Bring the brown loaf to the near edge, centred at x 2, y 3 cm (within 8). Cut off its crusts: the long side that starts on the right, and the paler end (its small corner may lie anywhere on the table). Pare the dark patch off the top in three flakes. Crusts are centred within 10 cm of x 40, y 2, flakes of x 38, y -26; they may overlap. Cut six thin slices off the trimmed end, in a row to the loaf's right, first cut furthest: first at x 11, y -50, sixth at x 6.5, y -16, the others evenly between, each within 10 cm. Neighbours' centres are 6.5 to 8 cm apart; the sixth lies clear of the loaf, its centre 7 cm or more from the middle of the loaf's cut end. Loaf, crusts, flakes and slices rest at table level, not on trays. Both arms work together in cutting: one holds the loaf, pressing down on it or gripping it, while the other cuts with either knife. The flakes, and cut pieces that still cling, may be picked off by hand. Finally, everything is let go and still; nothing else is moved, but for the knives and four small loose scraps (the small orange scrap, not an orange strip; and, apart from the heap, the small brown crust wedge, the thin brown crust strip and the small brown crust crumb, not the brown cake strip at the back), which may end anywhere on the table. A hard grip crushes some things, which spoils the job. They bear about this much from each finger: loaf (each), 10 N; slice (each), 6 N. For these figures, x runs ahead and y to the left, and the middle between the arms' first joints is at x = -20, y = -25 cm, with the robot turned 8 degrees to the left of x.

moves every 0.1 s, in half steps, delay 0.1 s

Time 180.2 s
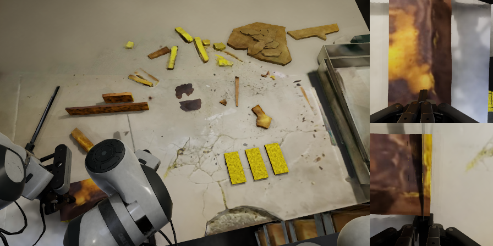C564 R469687270505599488596498528017e534546215 L417682274523595481524475406000e431528216

R493498489492498513490 L507520525503498494500
R496506487485498522490 L507520525503498494500
R496510487481498536490 L507520525503498494500
R500508486478498543490 L507520525503498494500
R502502484480498540490 L507520525503498494500
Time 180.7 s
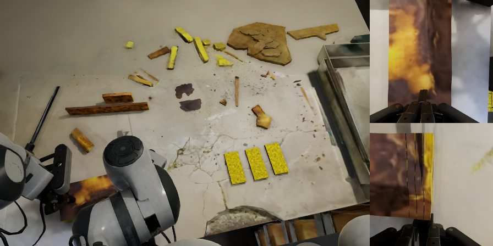C564 R469689270494598484595510528018e535545218 L417682274523595481524475406000e431528216

R504500482484498530490 L507520525503498494500
R505500480488498515490 L507520525503498494500
R507506481492498503490 L507520525503498494500
R507510479496498485490 L507520525503498494500
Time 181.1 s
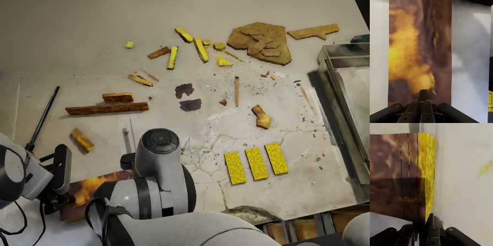C564 R469690270480595478593526528017e537542224 L417682274523595481524475406000e431528216

R509512479498500471490 L507520525503498494500
R509514481501500466490 L507520525503498494500
R508516485501500466490 L507520525503498494500
R505522491502498472490 L507520525503498494500
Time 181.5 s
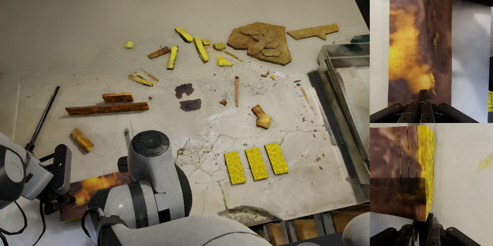C564 R469690268487597478594519527017e536543223 L417682274523595481524475406000e431528216

R507524495501498476490 L507520525503498494500
R506526497501498478490 L507520525503498494500
R506528497503498478490 L507520525503498494500
R506528497503498480490 L507520525503498494500
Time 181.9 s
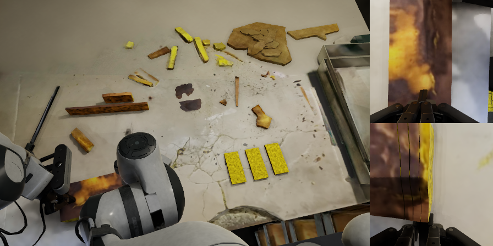C564 R469691268493597478595513527018e534545221 L417682274523595481524475406000e431528216

R506526497502498482490 L507520525503498494500
R506526497502498484490 L507520525503498494500
R506526497502498484490 L507520525503498494500
R506526497502498484490e469530474 L507520525503498494500
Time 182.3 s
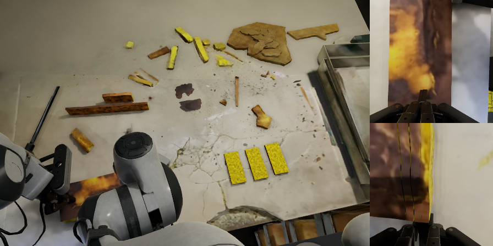C564 R469691268494597478596512527018e533545221 L417682274523595481524475406000e431528216

R506526497502498484490 L507520525503498494500
R506526497504498484490 L507520525503498494500
R506526497504498486490 L507520525503498494500
R506526497504498486490 L507520525503498494500
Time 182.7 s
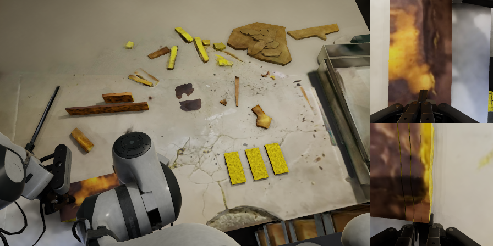C564 R469691268495597477596511527017e533545220 L417682274523595481524475406000e431528216

R506526497504498486490 L507520525503498494500
R506526497504498486490 L507520525503498494500
R505520497504498484490 L507520525503498494500
R502514498504498484490 L507520525503498494500
R500508498504498482490 L507520525503498494500
R498504498505498480490 L507520525503498494500
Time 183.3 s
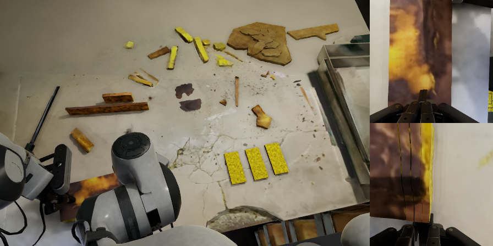C564 R469691268495597478596511527017e533546220 L417682274523595481524475406000e431528216

R496502497505498476490 L507520525503498494500
R496500497506498473490 L507520525503498494500
R494498497507498467490 L507520525503498494500
R494498497509498463490 L507520525503500494500
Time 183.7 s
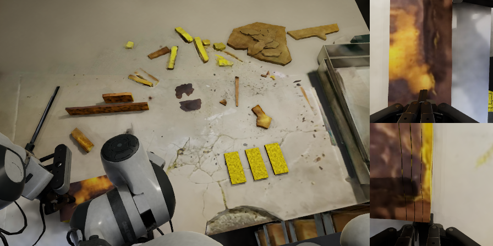C564 R469691267502598479596504527017e531547218 L416682274523595481524475406000e431528216

R496498499511498461490 L507520525503500494500
R496500501512498459490 L507520525503500494500
R495500503513498461490 L509520525503498494500
R495500507513498463490 L509520525503498494500
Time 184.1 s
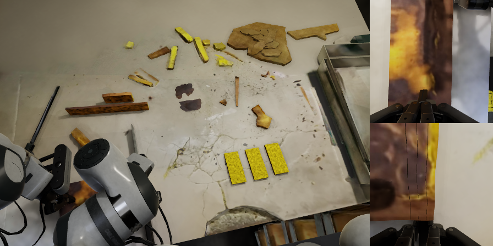C564 R470691266517597481595489528017e528552215 L416682274523595481524475406000e431528216

R495500509512498473490 L509520525503498494500
R495498509511500481490 L509520525503498494500
R494498511510500487490 L509520525503498494500
R494498511510500489490 L509520523503500494500
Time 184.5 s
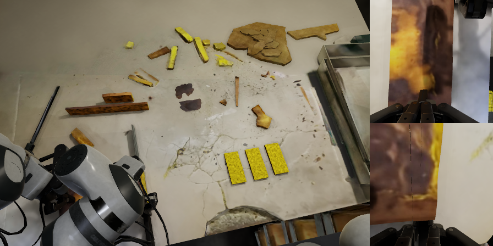C564 R470691266526595483594479528017e525555213 L416682274523595481524476406000e431528216

R492498511507500491490 L509520523503500494500
R492498511507498491490 L509520523503500494500
R492498513507498491490 L509520523501498494500
R492498513509498491490 L509520523501498494500
R496496514509500491490 L509520523501498494500
R498496514509500491490 L509520523501498494500
R500496514509500493490 L509520523501498494500
R502496516509500493490 L509520523501498494500
R506494517509500493490 L509520523501498494500
R508494517511500493490 L509520523501498494500
R508494517511498493490 L509520523501498494500
R506494517511498493490 L509520523501498494500
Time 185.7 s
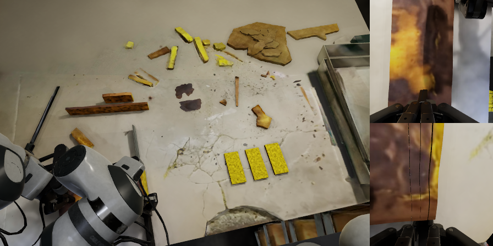C564 R470691266527595483594478528018e524556213 L416682274523595481524476406000e431528216

R506494517509500493490 L509520523501498494500
R506494517509500493490 L509520523501498494500
R506494517509500493490 L509520523501498494500
R506494517509500493490 L509520523501498494500
R505494519509500493490 L509520523501498494500
R505494519509500493490 L509520523501498494500
R505494519506500503490 L509520523501498494500
R505492519504500513490 L509520523501498494500
R504492517501500524490 L509520523501498494500
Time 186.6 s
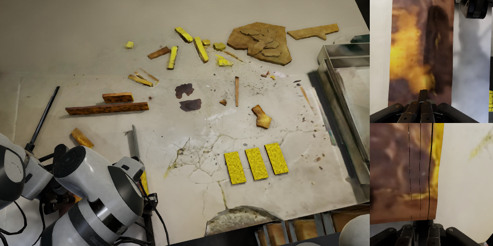C564 R470691266526595484594479527018e525555213 L416682275523595481524476406000e431528216

R503490510495500534490 L509520523501498494500
R503486505491500539490 L509520523501498494500
R506484499486500541490 L509520523501498494500
R511484495484500542490 L509520523501498494500
